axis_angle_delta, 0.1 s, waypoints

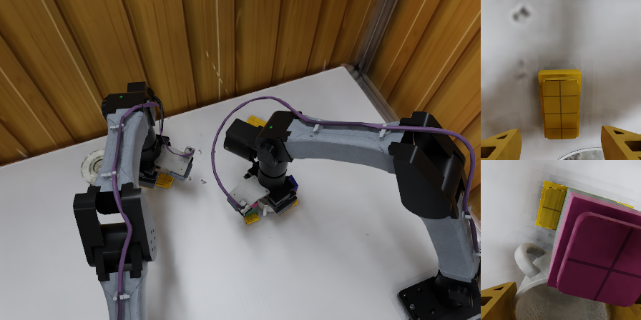R 321 -44 42, -3 3 -100, 96 29 -2, 59. L 479 181 44, 0 0 -100, -81 58 0, 50. Camera 5 145 803, 49 -19 -85, -36 -93 0

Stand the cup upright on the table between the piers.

right position: 0.2 0.6 -0.4; rotation: 0.31 -0.65 -0.70 1.7; gripper: 1.8
left position: 0.1 0.0 0.0; rotation: -0.70 -0.21 0.68 0.3; gripper: 4.9
